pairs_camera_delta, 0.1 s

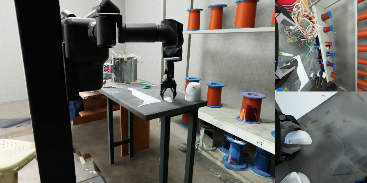R 198 41 1282, 0 97 26, 100 -1 3, 62. L -266 -411 1546, 82 50 28, 17 26 -95, 107. Camera 388, 0 -97 -26

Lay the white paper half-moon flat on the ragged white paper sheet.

R: position x=+0 y=+5 z=+2 rotation rx=-0.1 ry=+0.0 rz=+0.1 grip=-1
